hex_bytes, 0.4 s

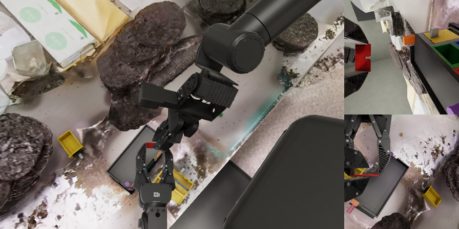R -38 679 149, -47 84 -27, -5 28 96, 18. L -49 702 132, -4 28 96, -97 -23 3, 51. Camera 946, 0 95 31, 100 0 0

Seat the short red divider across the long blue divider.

7FD8038728077FC7EDFFF800800800800800800EA5
